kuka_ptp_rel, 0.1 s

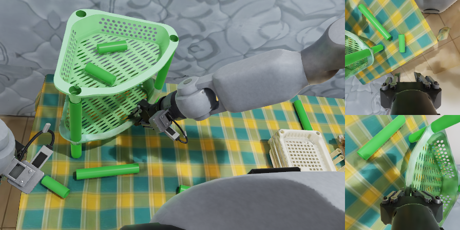R joints 29 76 -105 86 20 -16 -11, 528 63 60, 37 43 -83, 55 62 56, 17. L joints 38 2 25 -128 31 14 48, 345 354 145, 36 5 -93, -76 59 -26, 41. Camera -7 197 846, 56 -27 -79, -16 -96 22

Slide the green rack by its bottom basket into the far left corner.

R: PTP_REL {A1 -0.09, A2 0.61, A3 0.13, A4 -0.70, A5 0.02, A6 0.32, A7 -0.39}
R: GRIP(0.0)
L: GRIP(42.5)
